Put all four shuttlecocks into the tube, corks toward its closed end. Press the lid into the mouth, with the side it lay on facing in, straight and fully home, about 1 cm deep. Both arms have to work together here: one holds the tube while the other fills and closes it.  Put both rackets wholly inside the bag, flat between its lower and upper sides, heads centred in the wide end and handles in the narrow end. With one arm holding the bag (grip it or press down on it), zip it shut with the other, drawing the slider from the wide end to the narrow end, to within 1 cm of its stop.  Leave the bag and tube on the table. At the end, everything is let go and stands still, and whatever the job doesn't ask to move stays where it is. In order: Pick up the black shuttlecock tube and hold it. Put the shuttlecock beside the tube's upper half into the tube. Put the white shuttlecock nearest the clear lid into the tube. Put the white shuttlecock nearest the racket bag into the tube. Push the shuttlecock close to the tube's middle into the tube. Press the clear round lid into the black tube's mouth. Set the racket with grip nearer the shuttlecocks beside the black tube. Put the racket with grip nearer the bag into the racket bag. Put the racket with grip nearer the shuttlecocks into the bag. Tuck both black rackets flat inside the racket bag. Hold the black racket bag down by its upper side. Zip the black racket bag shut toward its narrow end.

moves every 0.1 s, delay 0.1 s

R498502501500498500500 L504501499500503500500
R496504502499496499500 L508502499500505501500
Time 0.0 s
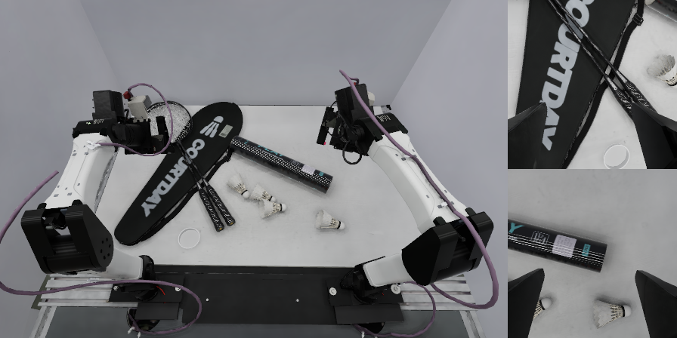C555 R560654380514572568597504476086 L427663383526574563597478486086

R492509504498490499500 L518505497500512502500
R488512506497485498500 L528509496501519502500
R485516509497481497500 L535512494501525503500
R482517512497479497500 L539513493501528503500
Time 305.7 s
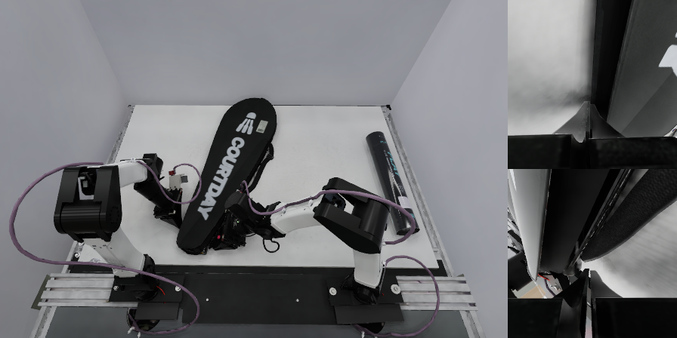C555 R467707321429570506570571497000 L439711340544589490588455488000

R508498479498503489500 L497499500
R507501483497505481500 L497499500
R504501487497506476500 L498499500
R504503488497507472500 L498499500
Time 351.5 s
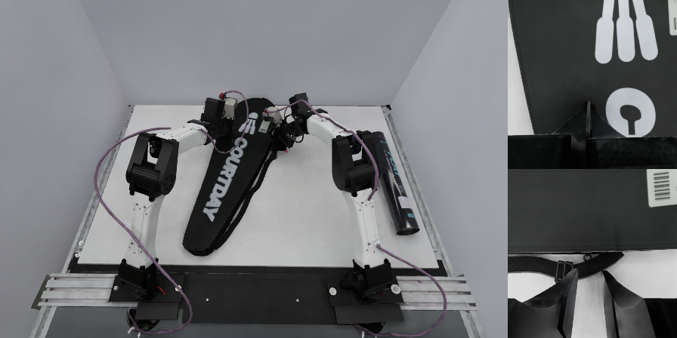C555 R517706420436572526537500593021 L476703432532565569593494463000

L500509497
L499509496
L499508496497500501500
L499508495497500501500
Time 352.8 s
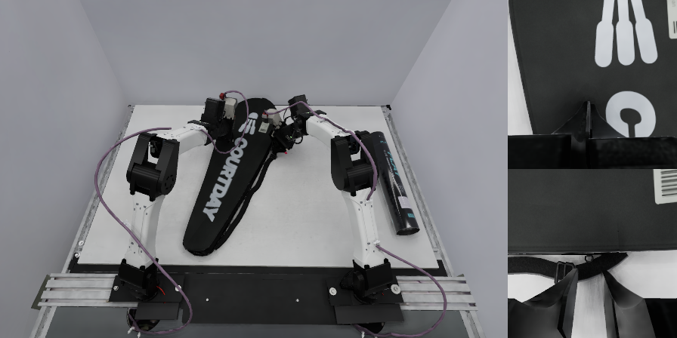C555 R516709419436573525537502593021 L476703433532564570593494463000

R492504503 L499507496
R493504503 L499507496
R494504503 L499507496
R495502503 L499507496
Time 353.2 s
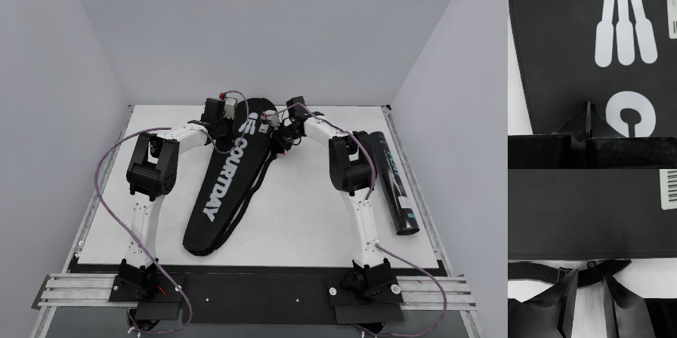C555 R515710419436573524537502593021 L476703433532564570593494463000

R496500503 L499507496
R496500503 L499507496
R496500502 L499507496
R497500502502500501479 L499507496
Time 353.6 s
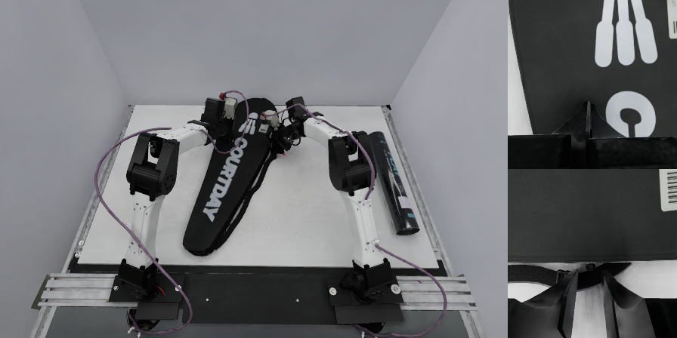C555 R515710420436573525538501593021 L476703433532564570593494463000

R498501501501500501479 L499507496
R500501500500500500488 L499507496
R500501500501500500495 L499507496
R500501500501500500495 L499507496
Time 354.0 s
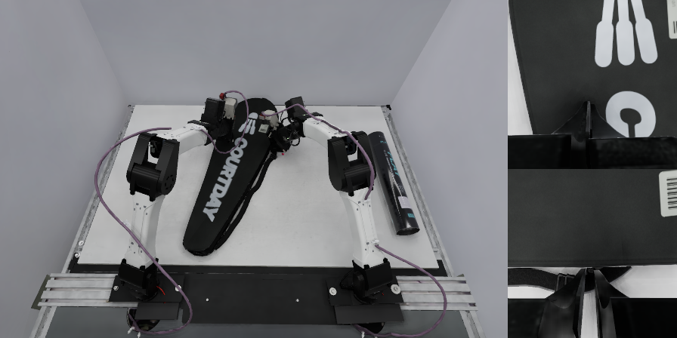C555 R514710420436572526537501593006 L476703433532564570593494463000

R500501500501500500495 L499507496
L499507496
L499507496
L499507496
L499507496
L499507496
L499506496
L499506496
L499507496
L499506496
L499507496
L499506496
L499507496
L499507496
R500501499 L499507496
R500501498 L499506496
R499501494 L499506496
R499501491 L499507496
R498501487 L499506496
R497501483 L499506496
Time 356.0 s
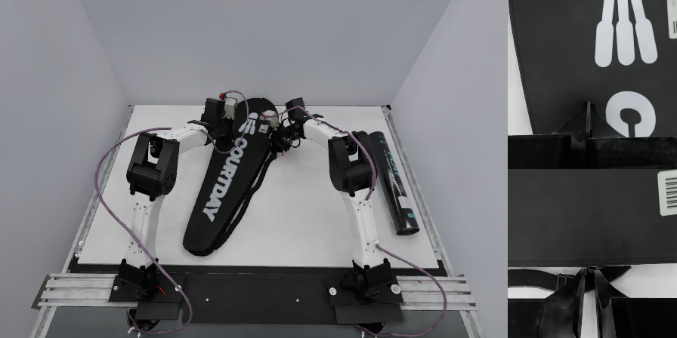C555 R514710420435571528538499592006 L476703433532564570593494463000

R495501478 L499507496
R493501473496498498495 L499507496
R490501467495498498495 L499507496
R490502465495498498495 L499507496
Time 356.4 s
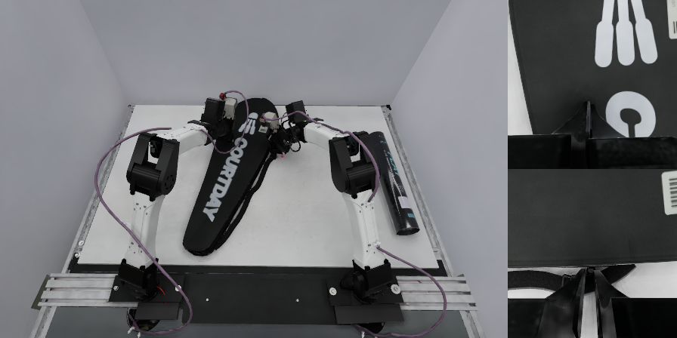C555 R513710418435569531539496592007 L476703433532564570593494463000

R489502463495498498495 L499506496
R488501462495498498495 L499507496
R488501461495498498495 L499507496
R487501459495498498495 L499507496
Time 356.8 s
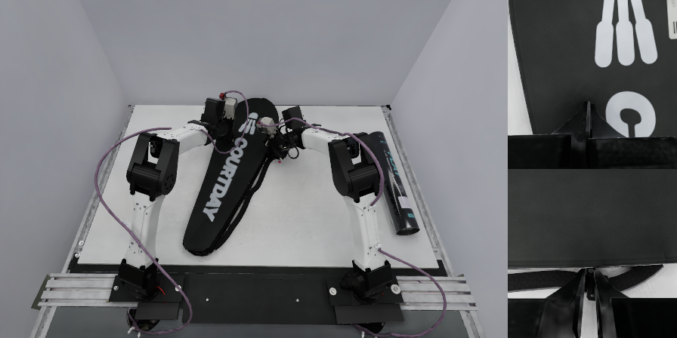C555 R510710411435569531539496592007 L476703433532564570593494463000

R486501457495498498495 L499507496
R486501456495498498495 L499507496
R486501456495498498495 L499507496
R487501457495498498495 L499507496
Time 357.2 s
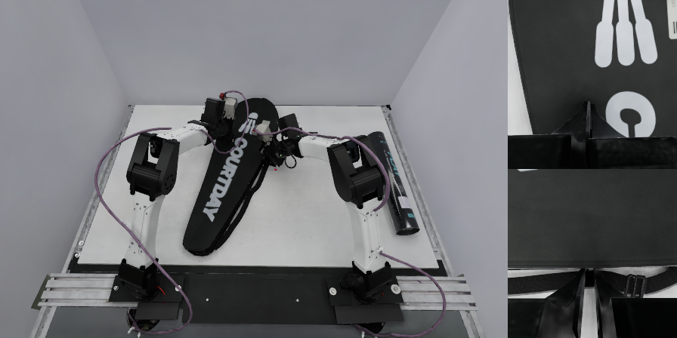C555 R506710402435570531539496592007 L476703433532564570593494463000

R487500457495498498495 L499507496
R487500457495498498495 L499507496
R487500457495498498495 L499507496497500501500
R487500457495498498495 L499507496
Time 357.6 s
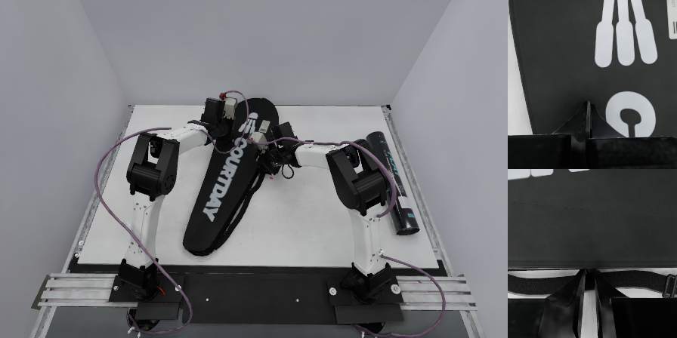C555 R502710393435570530539496592007 L476703433532564570593494463000

R488500458495498498495 L499507496
R488500458496498498495 L499507496497500501500
R488500458496498499495 L499507496
R488500458496498499495 L499507496497500501500
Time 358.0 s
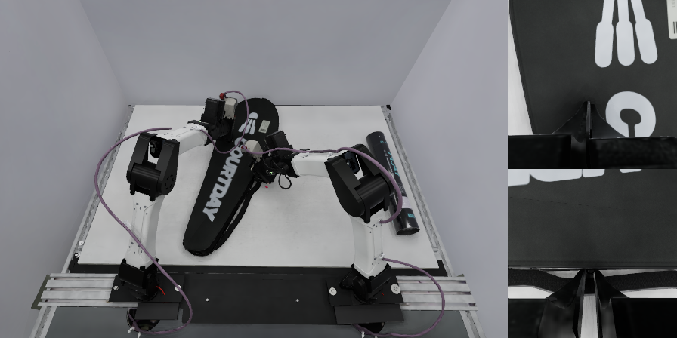C555 R498710384435570530539497592007 L476703433532564570593494463000

R489500459496498499495 L499507496
R489500460496498498495 L499507496
R489500460496498498495 L499507496
R489499460496498498495 L499507496
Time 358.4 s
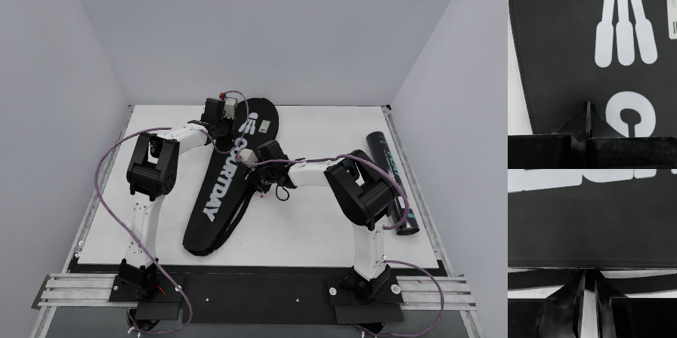C555 R494710375436570530539497592006 L476703433532564570593494463000

R489499460496498499495 L499507496
R490499460497498499495 L499507496
R490499461497499499495 L499507496
R490499461497499499495 L499507496
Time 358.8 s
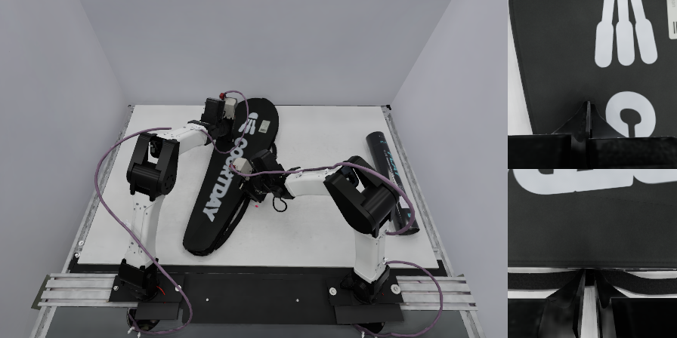C555 R489710366435571529538497592006 L476703433532564570593494463000

R491499462497499499495 L499507496497500501500
R491499463497499498495 L499507496497500501500
R492499464497499498495 L499507496
R493499467497499498495 L499507496
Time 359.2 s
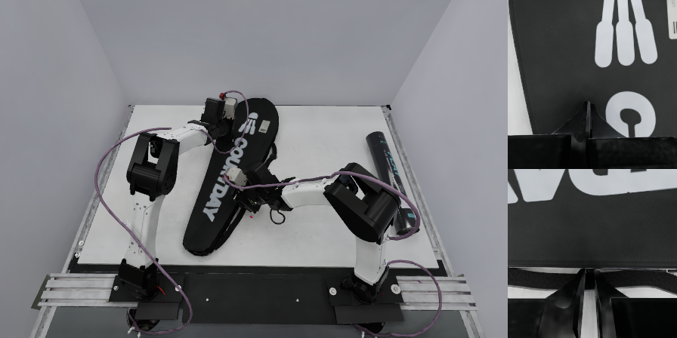C555 R486710358435571529538497592006 L476703433532564570593494463000

R496499472497499499495 L499507496
R497499476497499499495 L499507496
R498499479 L499507496
R499499480 L499507496
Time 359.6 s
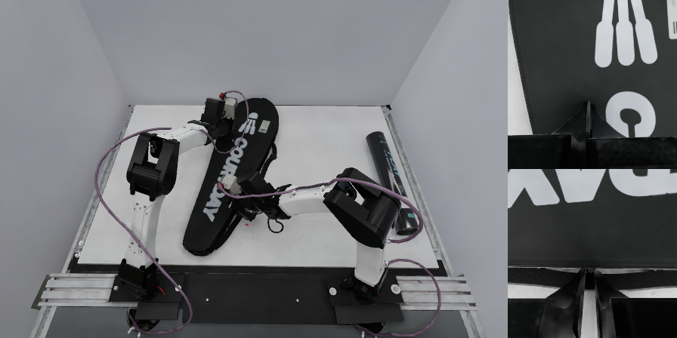C555 R483710352436571529538497592006 L476703433532564570593494463000

R499499481 L499507496
R500499482 L499507496
R500499483 L499507496
R500499483 L499507496
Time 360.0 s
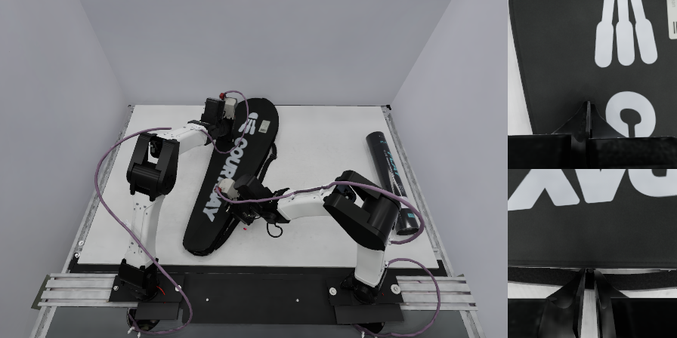C555 R481710348436571529538498592006 L476703433532564570593494463000

R501499485 L499507496
R502499488 L499507496
R504499490 L499507496497500501500
R504499491 L499507496
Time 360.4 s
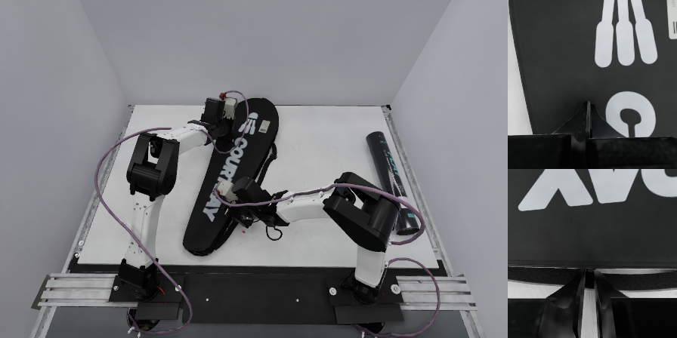C555 R481710347436571529538498592006 L476703433532564570593494463000

R504499491 L499507496
R504499492 L499507496497500501500
R504499492 L499507496497500501500
R505499494 L499507496
R504499495 L499507496497500501500
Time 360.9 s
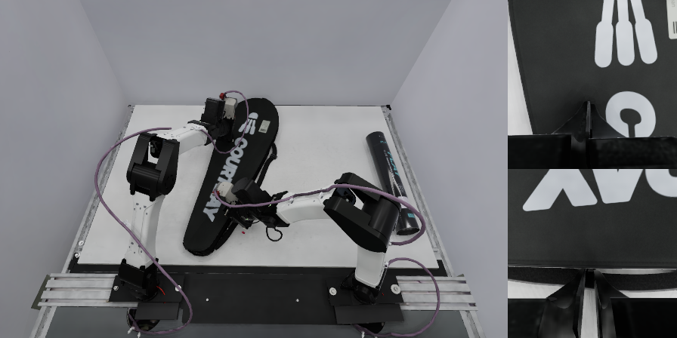C555 R481710346435571528538498592006 L477703433532564569593494463000

R504499496 L498507496497499501500
R502499497 L497507496497499501500
R501499498 L497507496497499502500
L496507496497499502500
